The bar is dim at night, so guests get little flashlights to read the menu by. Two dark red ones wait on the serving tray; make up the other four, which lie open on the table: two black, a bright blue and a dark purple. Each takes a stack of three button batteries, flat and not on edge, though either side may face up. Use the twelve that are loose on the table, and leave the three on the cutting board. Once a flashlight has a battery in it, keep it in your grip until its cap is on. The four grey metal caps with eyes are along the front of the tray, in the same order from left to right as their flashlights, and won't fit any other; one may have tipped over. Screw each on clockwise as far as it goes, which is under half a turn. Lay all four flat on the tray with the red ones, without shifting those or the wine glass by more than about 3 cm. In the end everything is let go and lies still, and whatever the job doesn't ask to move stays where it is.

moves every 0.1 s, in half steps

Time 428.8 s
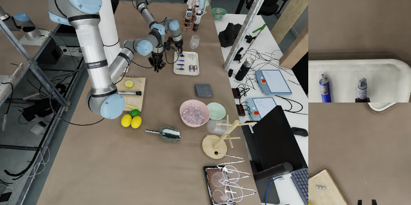C555 R505704463500600500582500443018 L565746557534594497510500600012

L496514496
L496510496
L496508496
L496506496
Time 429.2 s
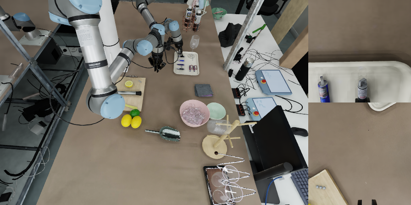C555 R505704463500600500582500443018 L565747556534594497510500600012

L496504496
L496504498500502500514
L496502498500502500513
L498500500500500500513
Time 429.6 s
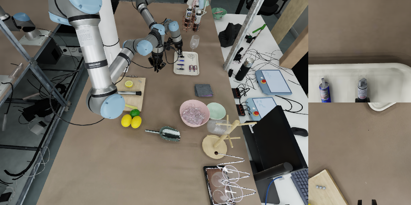C555 R505704463500600500582500443018 L565748556534594497510500599012

L498500500500500500513
L500500502500500500512
L500500502
L500488502
L500476502
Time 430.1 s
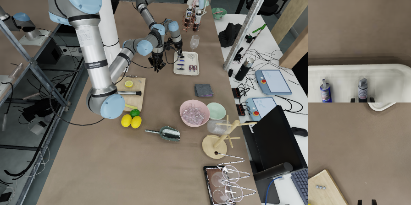C555 R505704463500600500582500443018 L564748556534594496511500599024

L502446502
L502420504
L491402541
L475394578
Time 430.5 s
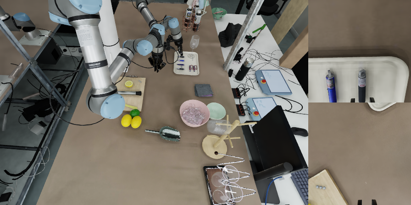C555 R505704463500600500582500443018 L564740557534594496511500599024

L461392613
L453392635
L461418611
L460416615
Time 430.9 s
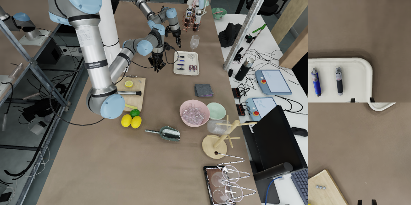C555 R505704463500600500582500443018 L559728570534594496511500599024

L456416619
L451408632
L447400644
L459420613
